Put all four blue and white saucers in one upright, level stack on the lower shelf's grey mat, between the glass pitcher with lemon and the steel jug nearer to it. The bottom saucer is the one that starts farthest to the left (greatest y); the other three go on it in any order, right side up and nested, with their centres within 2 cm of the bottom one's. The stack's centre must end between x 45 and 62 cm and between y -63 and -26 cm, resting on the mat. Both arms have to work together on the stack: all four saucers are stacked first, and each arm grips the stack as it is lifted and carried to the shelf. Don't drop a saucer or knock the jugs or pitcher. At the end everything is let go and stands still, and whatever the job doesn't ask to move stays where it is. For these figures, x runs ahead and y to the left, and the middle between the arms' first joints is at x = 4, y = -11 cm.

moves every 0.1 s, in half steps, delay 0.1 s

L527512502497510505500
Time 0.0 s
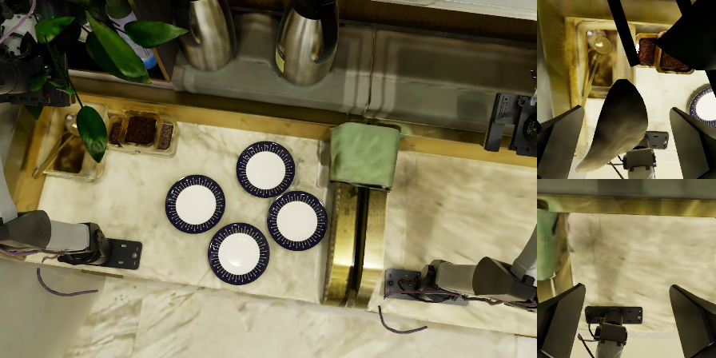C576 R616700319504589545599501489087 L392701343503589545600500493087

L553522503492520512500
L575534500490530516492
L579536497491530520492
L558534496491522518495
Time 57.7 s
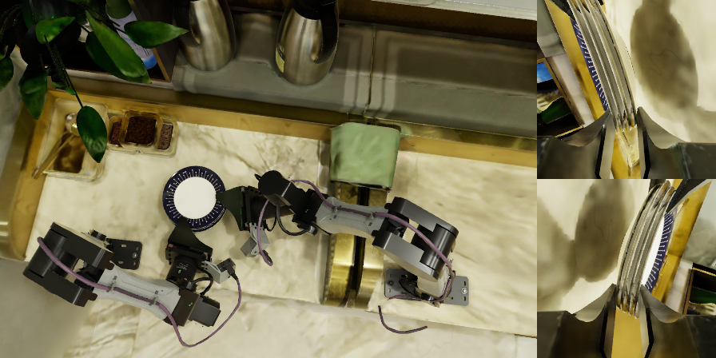C576 R472756301411545492456410497022 L452756288522540589486591462021

R484446515508502511490 L521478503509506492490
R484446515508502511490 L521478503509506492490
R484446515508504511490 L523478502509506492490
R484446515508502511490 L521478503509506492490
R484446515508502511490 L521478503509506492490
R484446515508502511490 L521478503509506492490
R484446515508502511490 L521478503509506492490
R484446515508502511490 L521478503509506492490
R484448513508502511490 L520480501509506492490
R484452511508502511490 L520484501509508492490
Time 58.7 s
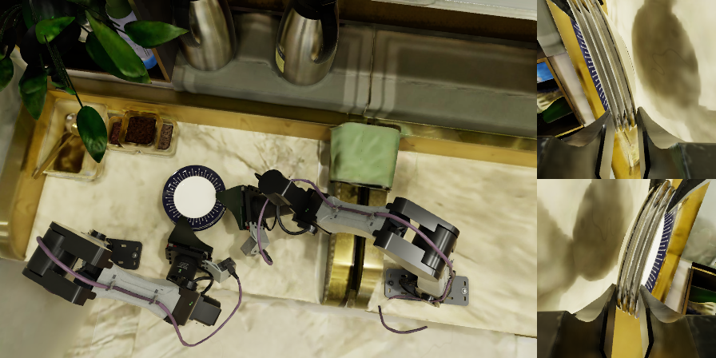C576 R472755301411544493456410497022 L453755288522540589486591462021

R484454511508502511490 L520486499509508490490
R484456511508502511490 L520488499509508490490
R484454511508502511490 L520488501509508490490
R490430512508504511490 L525462502509508490490
R498406511508506511490 L531438501509510490490
R513378508508514511490 L541408503509518490490
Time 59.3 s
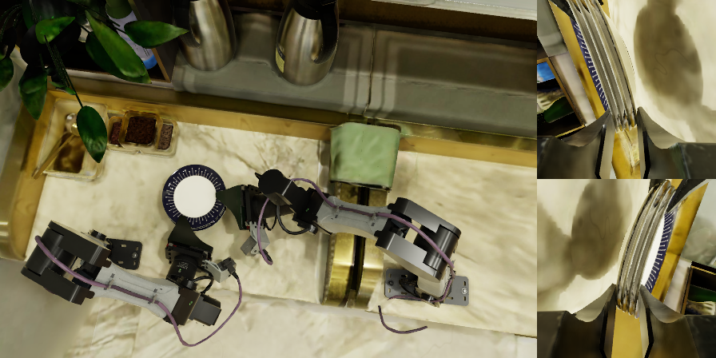C576 R472753301411545493455410497022 L453753288522540589486591462021

R523360506508522511490 L550390506509524490490
R543358505506528511490 L564386509508530488490
R559364502506532511490 L579390509506532489490
R580382503504534510490 L599406508504534487490
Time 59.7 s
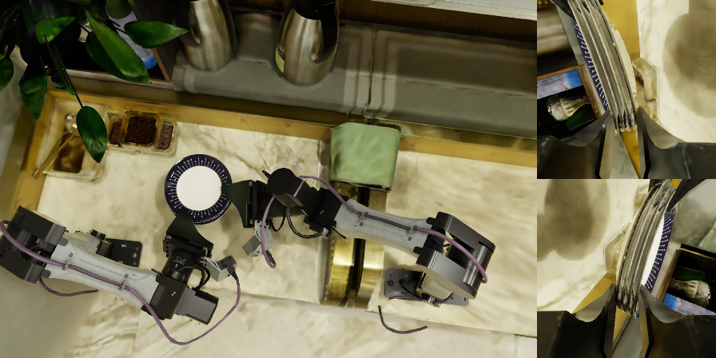C576 R478736302410544503456410500022 L457737291531539587482592465021

R592398505502536510490 L613420507500534486490
R594418506499534508490 L617440507496532487490
R591432511497532507490 L615450509492530487490
R581446513495528507490 L605464509489526486490
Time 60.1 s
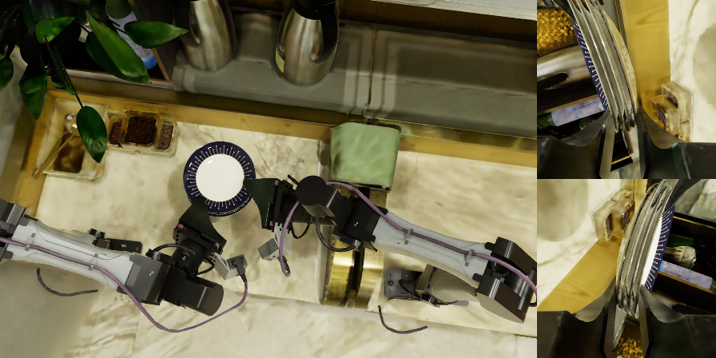C576 R491722301411542517458409503022 L469723294544536582477593472021

R580452517497528507490 L608468512489528486490
R584456518497530507490 L610470514489530484490
R582458519497530507490 L608472514489530486490
R585460520499528506490 L612472516491530483490
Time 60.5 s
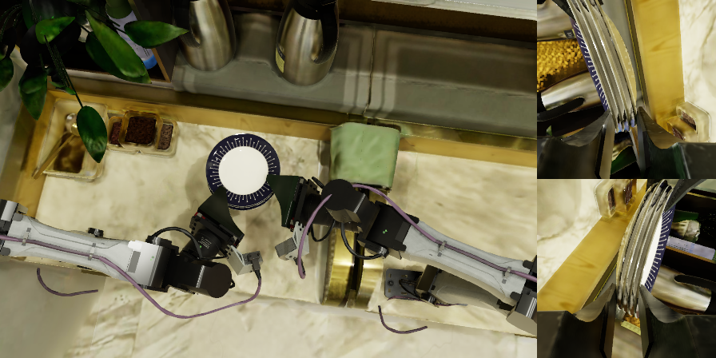C576 R503716302413542527459409510022 L480716297552537577474593473021

R589464522501528506490 L617474519491530483490
R587470522501528504490 L617478519491530481490
R589472526501528504490 L619478521493532481490
R590472528501528504490 L620476525495532481490
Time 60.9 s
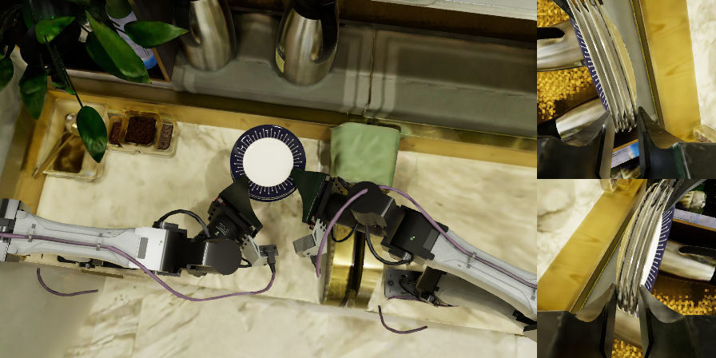C576 R514711304416541536462409515022 L492712302560539570470592475021

R588474528503528504490 L618476525494532479490
R590476529503528504490 L620476525494532479490
R590478531503530504490 L620474528494534479490
R590480531505530503490 L620474528494534479490
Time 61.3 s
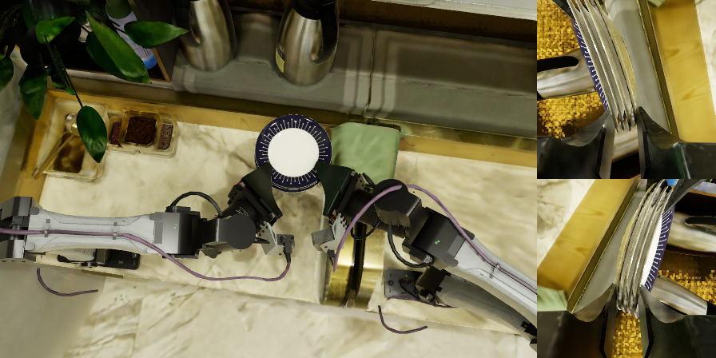C576 R526709307420541544464409520022 L503709307567540563467592478021

R591482535504530501490 L621474530496534478490
R592484539504530501490 L621474532496534476490
R588486540506530499490 L619474533496534476490
R588486542506530499490 L617472535498534476490
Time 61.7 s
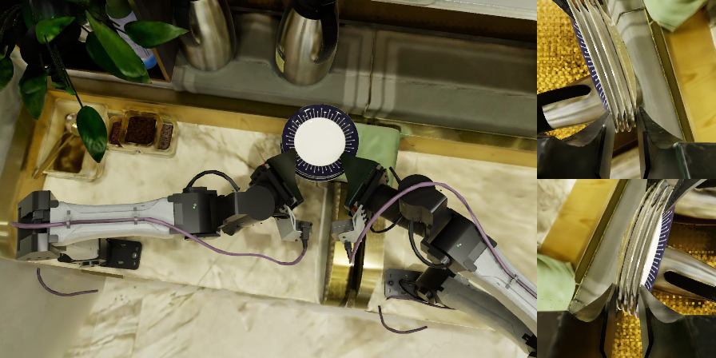C576 R538707311425541552467409525022 L515707314573541554464591480021

R589486546508530499490 L620472537500536476490
R587488546508530499490 L618472539500536476490
R590490552510524496490 L618472539500530476490
R590492556509516494490 L618472537498524476490
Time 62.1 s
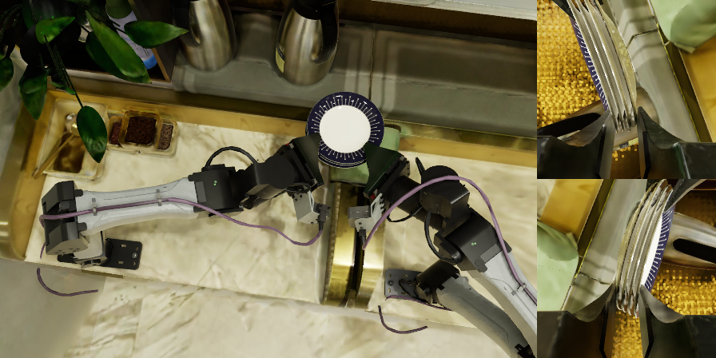C576 R550706316432541560471409529022 L527707322578541546461591484021

R587492556509510494490 L613472536498518474490
R583496561509508492490 L610474538498518474490
R578498568509506490490 L605474543498516474490
R575496571509506490490 L601472546500516474490
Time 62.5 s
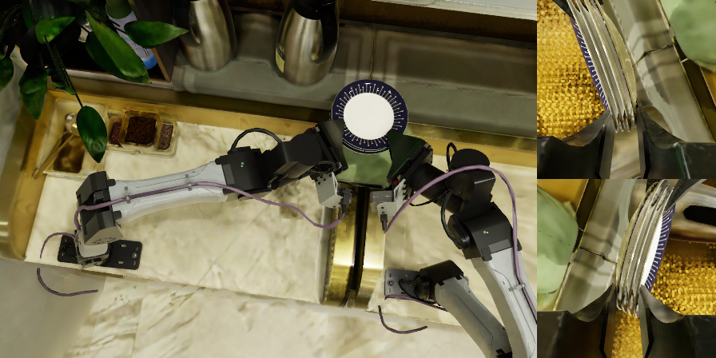C576 R562708324433541562472409530022 L539708330579542544460590485021

R570494578511506490490 L596470551501516471490
R566498580511504490490 L592472555501516471490
R560498579512504490490 L586472554503516471490
R555502586512504490490 L581476559503516471490
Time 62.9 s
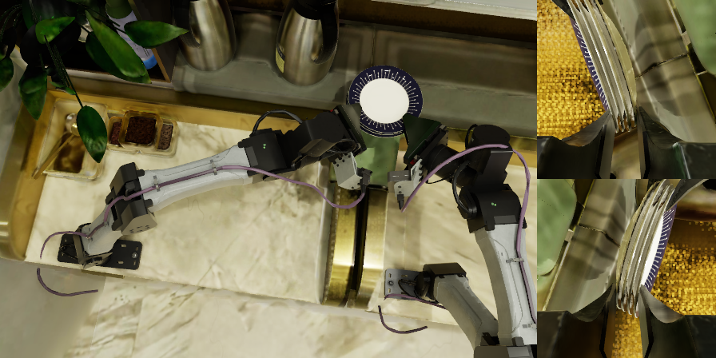C576 R571710333434542562472409532022 L548710339579544544459590483021

R547504589514504489490 L573478563505518471490
R539504587515504491490 L565480560507518470490
R534506580517504491490 L560480553507518468490
R525508563517504491490 L553482536507518468490
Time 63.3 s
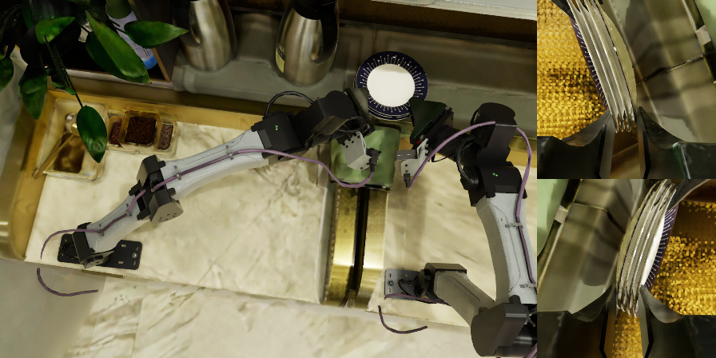C576 R575715344434544562471410533022 L553715350578545544459589482021

R521506553517504491490 L547482527509518468490
R517508544517506491490 L544488519507518470490
R519516539514506489490 L545498515507520470490
R519524531511508490490 L544514509504520475490
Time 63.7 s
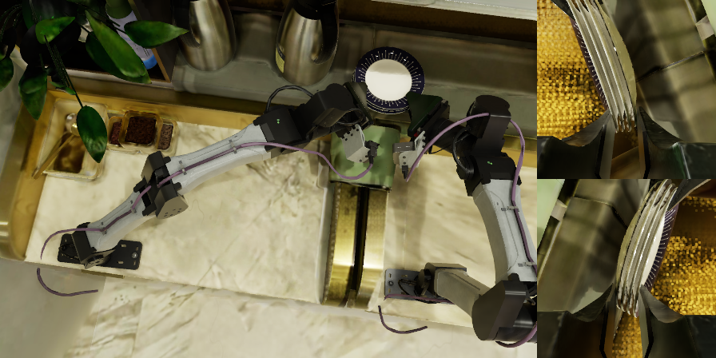C576 R575719349434544561471410533022 L553719354577545544459589481021

R520528523507508491490 L543524503501518480490
R517524517505506491490 L538526498499518484490
R519526515503506491490 L536534496498516486490
R517522515503506491518 L538530496498516486519
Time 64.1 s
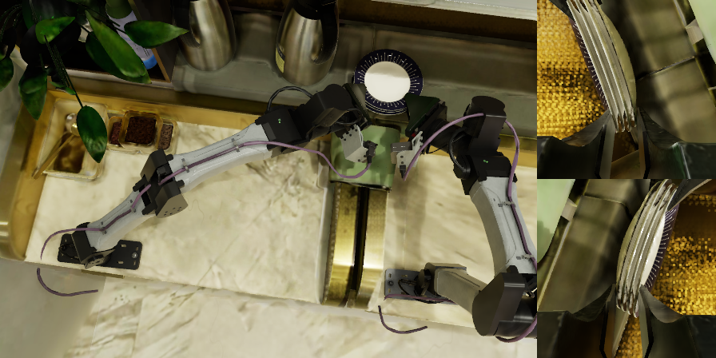C576 R576722349435545561471411534022 L553723355578546543458589481021

R515520516503506493518 L538526496498516486519
R513514516501506494533 L540520495498516486533
R509512515499506496518 L547512492495518483518
R510512509495506497517 L550508482493520481517
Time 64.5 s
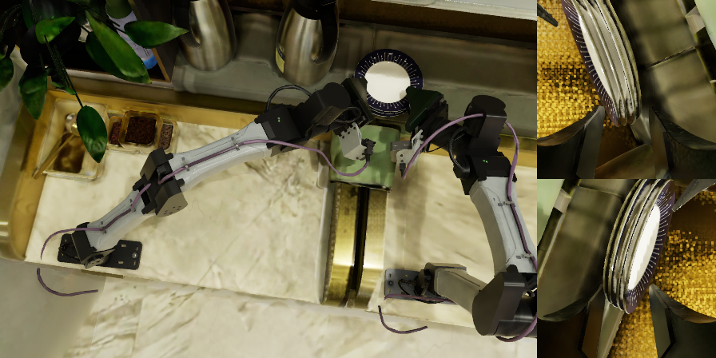C576 R577721351436544563469410531050 L552722357576546545457589483050

R512510502493506497507 L549514476491520481507
R522512486492504499500 L536530463489520484500
R530512473492504499500 L524530451489520484500
R539512453492508499500 L511512433491520481500
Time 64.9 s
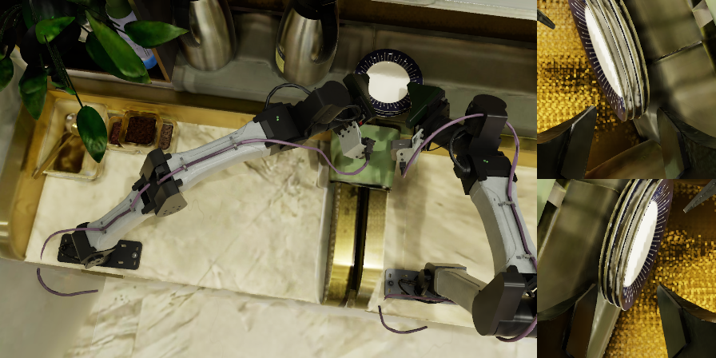C576 R578720351438543565468410530062 L551721357576546546456589484061

R540516436488512502500 L501500421488520480500
R537526429482514503500 L502488416488520478500
R531534432479514506500 L512478415487520474500
R529540442475514506500 L521468421489520471500
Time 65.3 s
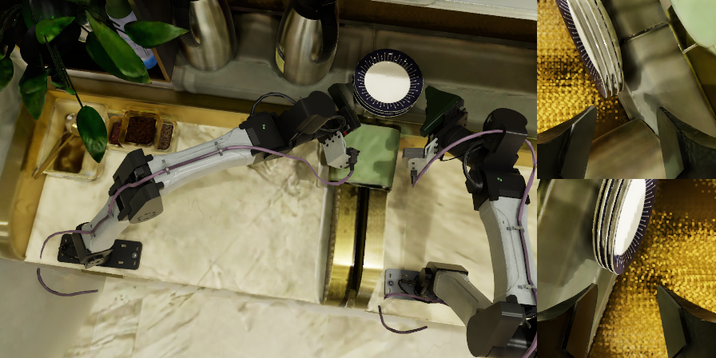C576 R585713345443540572468409525062 L542722351573550546451586484061

R523550454473510507500 L530458436490518467500
R525542453473512507500 L523442433492518463500
R530532448473514507500 L514432427490518463500
R523530454477512506500 L523440433490518463500
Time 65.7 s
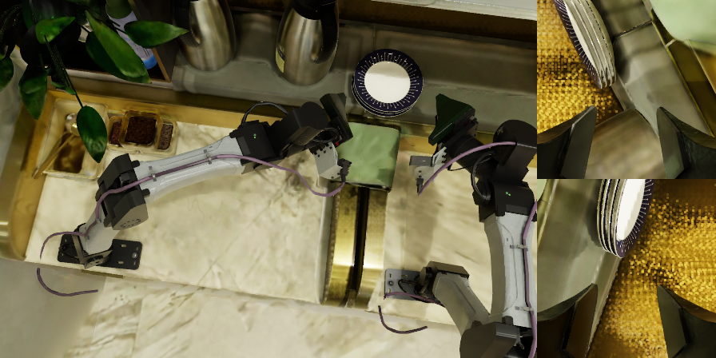C576 R588711340447540575470409528062 L537721345572552546450585484061

R513532467479508506500 L540448447490518463500
R505538481479504506500 L548472459488518467500
R504542487479504506500 L551492465489518469500
R504538489481504505500 L551494465487518470500
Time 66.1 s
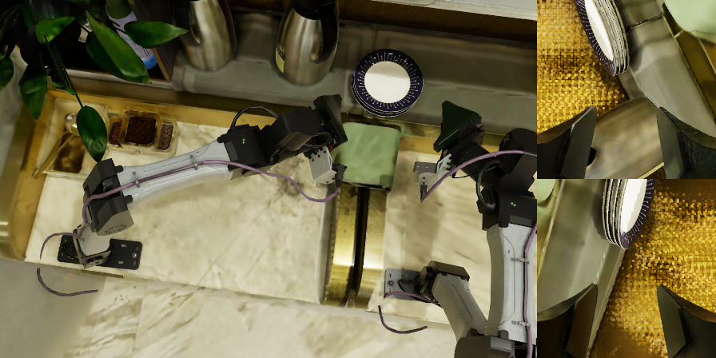C576 R590710336449541575471409530062 L535714342574549546452587485061

R505536491481504505500 L553494463487520470500
R505536491481504505500 L553490463489520469500
R505536491483504505500 L553490463489520469500
R505534491483504505500 L553490465489520469500
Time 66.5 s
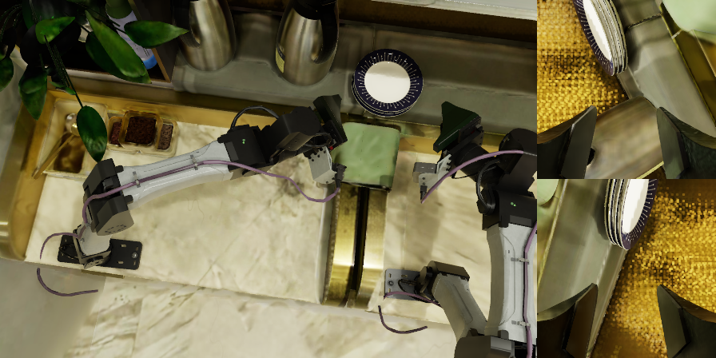C576 R590710336449542575471409531062 L534715342574549547452586484061

R505534491483504505500 L553488465489520469500
R505534491483504505500 L553488465489520469500
R505534491483504505500 L553488465489520469500
R505534491483504505500 L553486465489520469500
R505532493485504505500 L553488465489520469500
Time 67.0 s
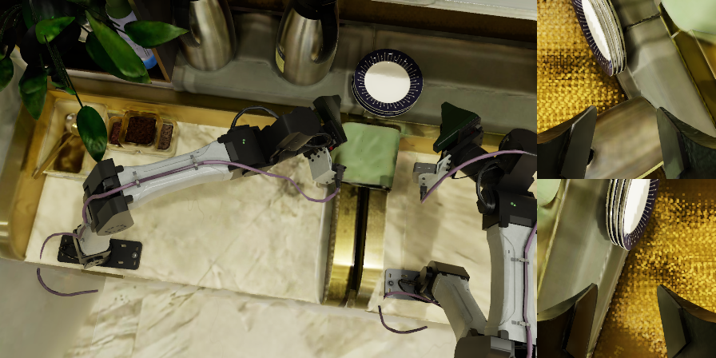C576 R590711335449542574471410532062 L534715342573550546452586484061

R505526495487504504500 L553482465491520469500
R506520499490504504500 L553478467491520469500
R506516499492504503500 L553478467491520469500
R506514501492504503500 L553476467491520469500
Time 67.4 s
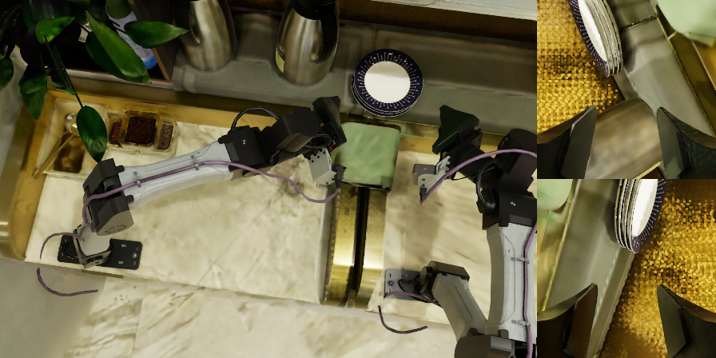C576 R590713335448544573472410535062 L534716342573550546452586483061

R506514501492504503500 L553476467493520469500
R506514501494504503500 L553476467493520469500
R504512501494502503500 L553478467493520471500
R504510501 L553476467493520471500
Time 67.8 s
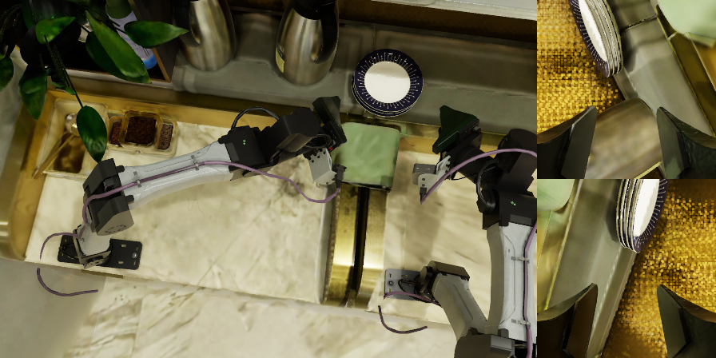C576 R590713335448545573473411536062 L534716342573550546452586483061

R504510501 L551476467493520471500
R504510499 L552476469493520471500
R502510502 L552476469493520471500
R502508500 L552476469493520471500
R502508502 L552478469493520471500
R502508500 L552478469493520471500
R502508502 L550478469493520471500
R502508502 L548476472493520473500
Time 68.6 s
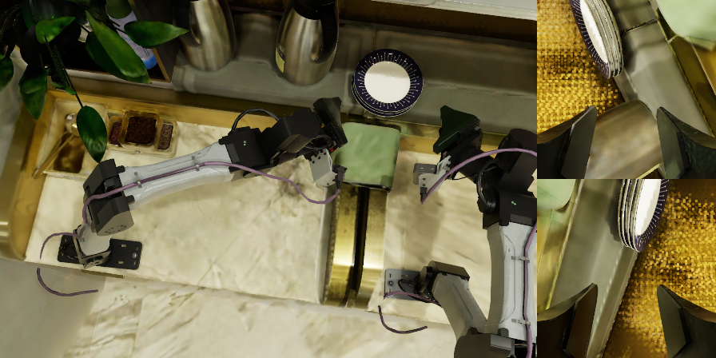C576 R590714335449545573473411536062 L535716341574549546453587483061

R500508502 L548476472493518473500
R500508502 L548474472493518473500
R502508502 L546474474493518473500
R500508500 L546474474496518474500
